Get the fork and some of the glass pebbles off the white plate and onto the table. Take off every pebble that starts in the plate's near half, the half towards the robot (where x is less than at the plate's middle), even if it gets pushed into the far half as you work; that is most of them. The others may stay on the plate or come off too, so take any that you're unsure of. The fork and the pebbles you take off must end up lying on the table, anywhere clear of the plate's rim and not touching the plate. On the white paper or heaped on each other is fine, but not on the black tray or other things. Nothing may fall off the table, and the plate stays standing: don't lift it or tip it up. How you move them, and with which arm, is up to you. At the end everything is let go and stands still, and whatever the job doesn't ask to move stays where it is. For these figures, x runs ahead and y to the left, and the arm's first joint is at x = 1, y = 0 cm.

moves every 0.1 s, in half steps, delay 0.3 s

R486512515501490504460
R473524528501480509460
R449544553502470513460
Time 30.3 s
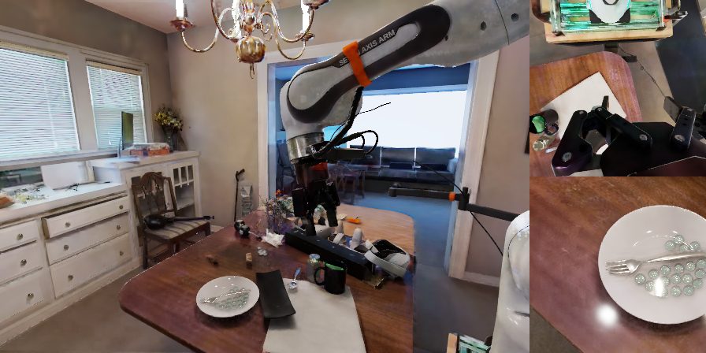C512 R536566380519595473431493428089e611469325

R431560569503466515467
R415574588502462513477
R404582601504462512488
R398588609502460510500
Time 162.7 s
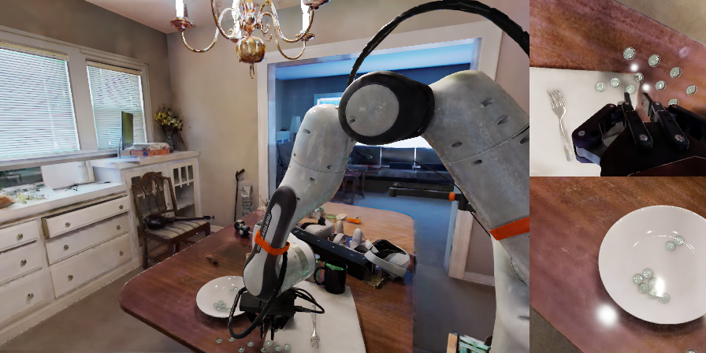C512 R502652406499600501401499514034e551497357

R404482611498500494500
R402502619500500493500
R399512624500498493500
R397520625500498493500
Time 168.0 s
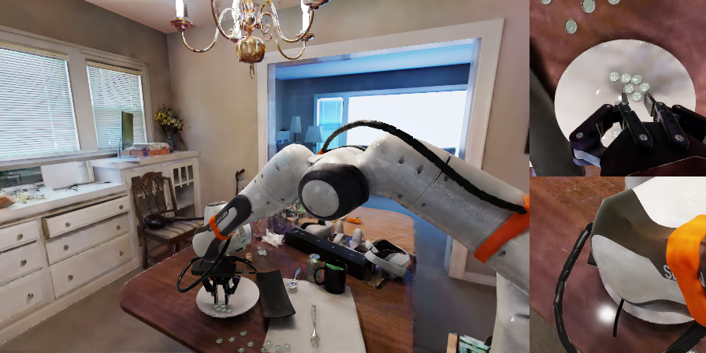C512 R465656440502600498401502513034e540531371

R504508495505502504500
R502506496505502504500
R504506495
R503506493
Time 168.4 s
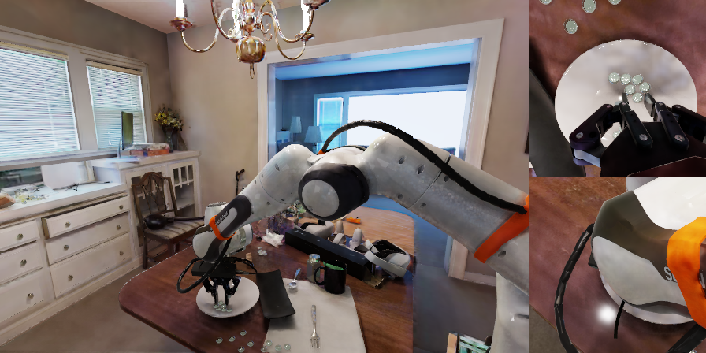C512 R465656440501600498401502513034e540531371

R504506492
R504506492
R504506492
R504506492
R504506492
R504506492
R507506493
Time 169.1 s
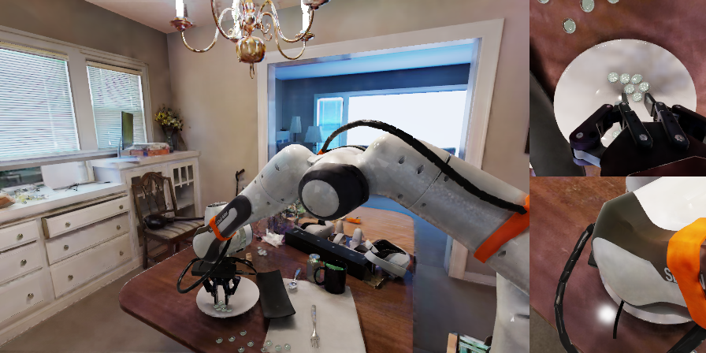C512 R465656441501600499401501514034e540531371

R505506494
R507506495
R507506495
R507506495
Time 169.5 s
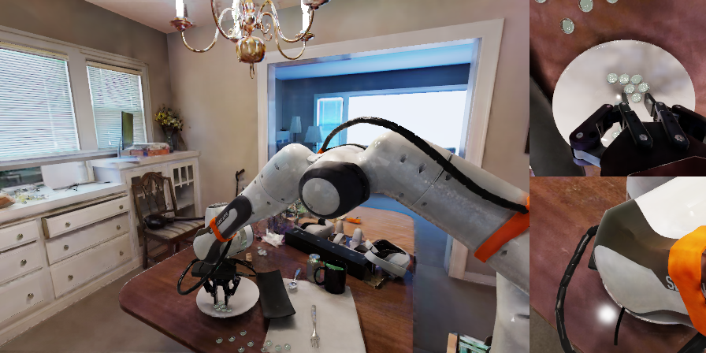C512 R464656440500600500401500514034e540530371

R507500495502500499466
R507496495501500497466
R507496495499500498469
R506498498499500498480
R509474499499502498483
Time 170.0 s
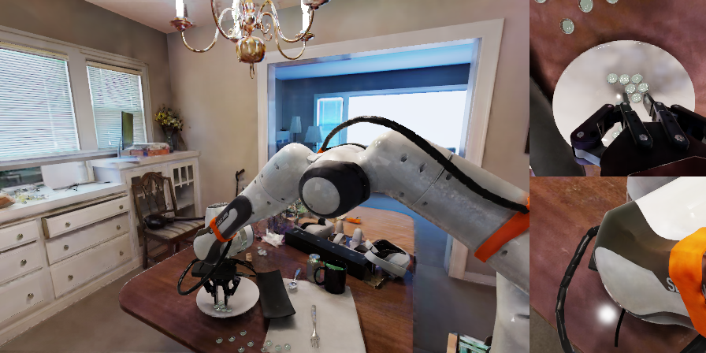C512 R464656440500600500401500514020e540530371

R512450496500504500483
R547430470500510500483
R582416443502516499490
R616426415500520500490
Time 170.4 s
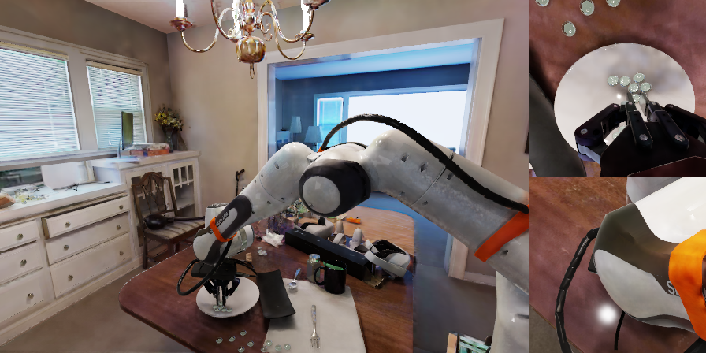C512 R465655439500600500401500514017e540526369

R638438394500522500490
R650454384498524501490
R656464382498524501490
R655474383499524503490
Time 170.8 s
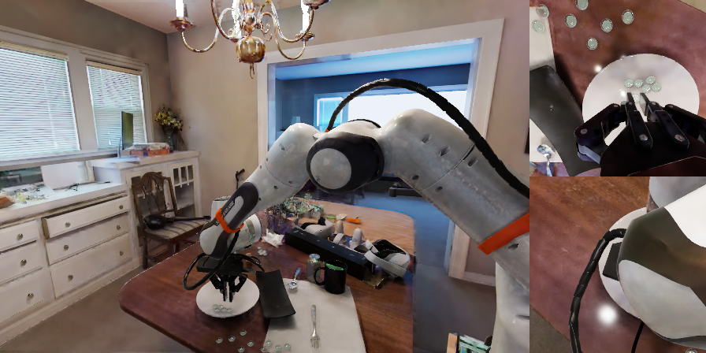C512 R476647432501600501402501521017e544513364

R651478388499524503490
R631498402501524504490
R613516417501524504490
R570534449501524504490
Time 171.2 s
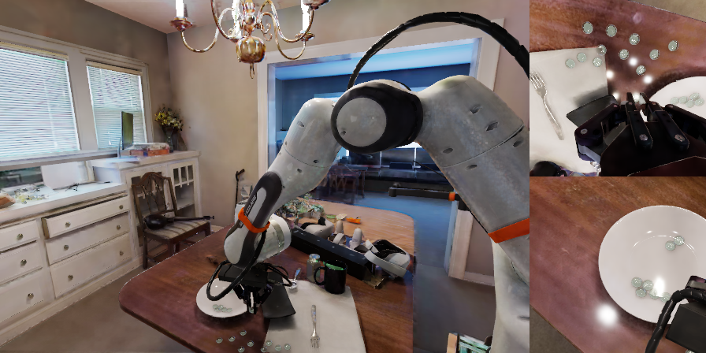C512 R498647414502600500405502532017e551498357

R530548477502524503490
R498542501503518505490
R481536515503512505490
R477528523502506506490
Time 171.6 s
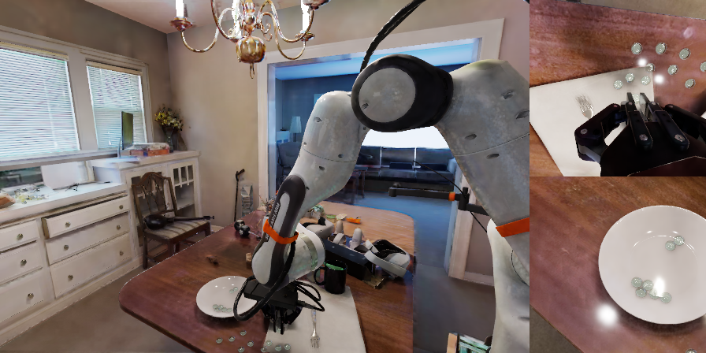C512 R515652402503600499409503542017e554493354

R477520526501504504490
R473516528501504504490
R472514529501504504490
R468514527502502506490
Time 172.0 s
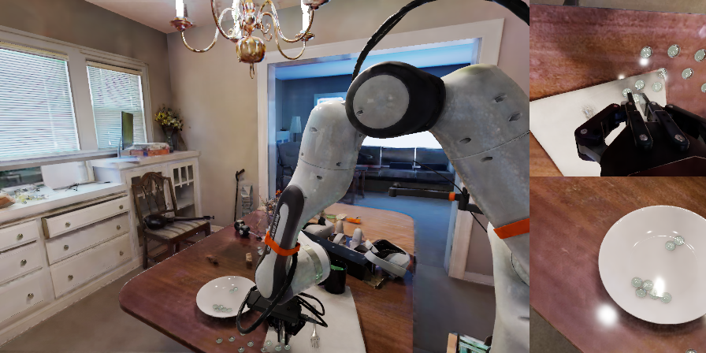C512 R516656400503600500411502545017e553495354

R469516526502502506490
R469518526
R472520527
R472520527
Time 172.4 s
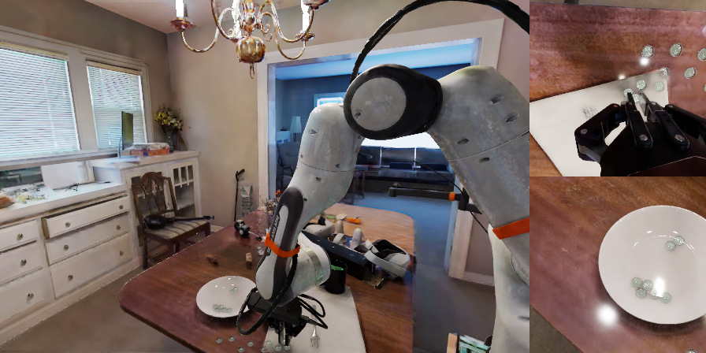C512 R516656400502600500411502546017e552495355

R472520527
R472518527
R472518527
R472518527
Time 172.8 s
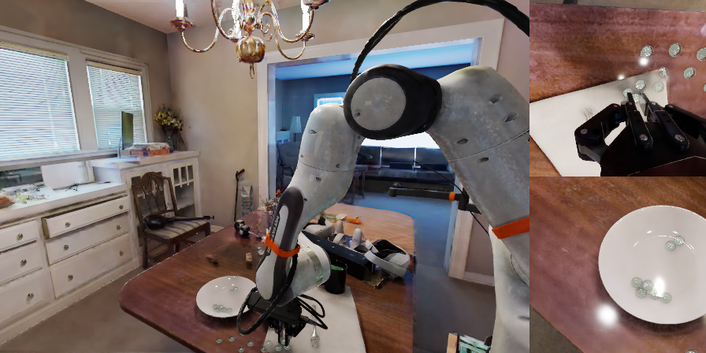C512 R516657401502600500411502546017e552495355

R472518527
R472518527
R472518527
R472512527501502504514
R474504525501500504507
R475482524499492503507
R479462522501486502500
R471436525500464500518
R461410532499444498518
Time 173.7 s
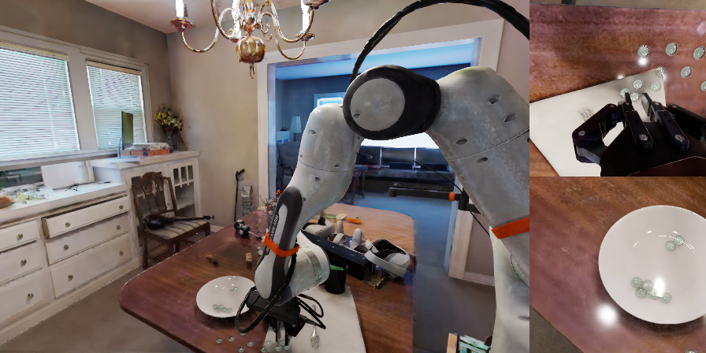C512 R515656401501600500412501547024e553495356

R440410544496428498515
R424418555495422496505
R414440565495420496500
R410462574497420495500
